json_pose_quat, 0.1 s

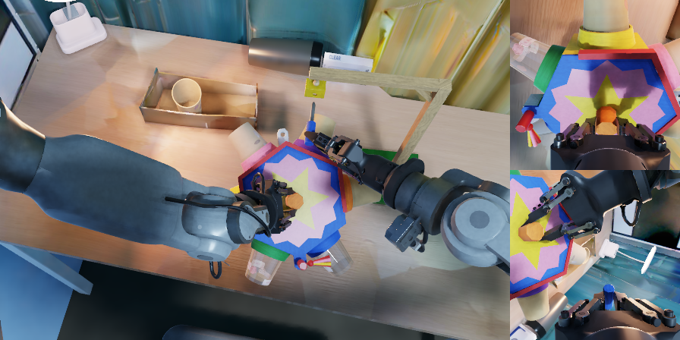R 528 -33 336, 52 74 -41, -3 50 86, 15. L 471 -22 183, 48 -36 -80, 88 28 39, 30. Camera 120 -13 1089, 40 7 -91, 18 -98 0
{"right": {"position": [0.528, -0.033, 0.336], "rotation": [0.244, 0.121, 0.832, 0.483], "gripper": 0.015}, "left": {"position": [0.471, -0.022, 0.183], "rotation": [0.313, 0.600, 0.736, 0.012], "gripper": 0.030}}

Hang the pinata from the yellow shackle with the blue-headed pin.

{"right": {"rotation": [0.245, 0.121, 0.832, 0.483], "gripper": 0.000}, "left": {"position": [0.466, -0.023, 0.190], "rotation": [0.341, 0.648, 0.681, 0.037], "gripper": 0.000}}
